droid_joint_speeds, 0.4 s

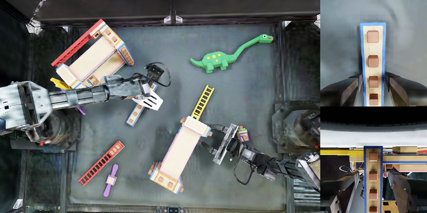R joints 32 26 59 61 -79 -4, -17 -104 54, 46 87 -17, -89 46 0, 50. L joints 18 17 21 0 53 -42, 107 117 19, -1 2 -100, -52 -86 -1, 31. Camera -6 5 862, 10 6 -99, 0 -100 -6

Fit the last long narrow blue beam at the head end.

[-0.05, -0.70, 0.03, 0.13, 0.36, -0.62, 0.09, 0.05, -0.17, -0.04, -0.01, 0.00, -0.11, 1.00]
